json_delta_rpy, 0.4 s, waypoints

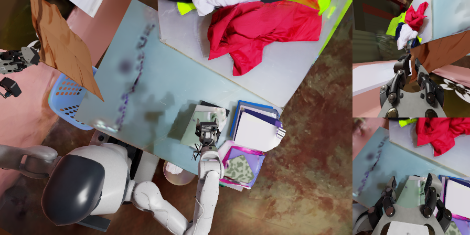R 421 -395 339, 75 27 -60, 34 -94 -1, 77. L 436 275 609, 53 -72 -44, -53 12 -84, 9. Camera 489 -197 1419, -10 -5 -99, 35 -94 2

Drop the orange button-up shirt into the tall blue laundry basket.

{"right": {"rotation": {"roll": 0.0, "pitch": 0.1, "yaw": 0.0}}, "left": {"position": {"x": -88.8, "y": 85.0, "z": -105.4}, "rotation": {"roll": 8.1, "pitch": 6.8, "yaw": -1.7}, "grip": 0.00}}
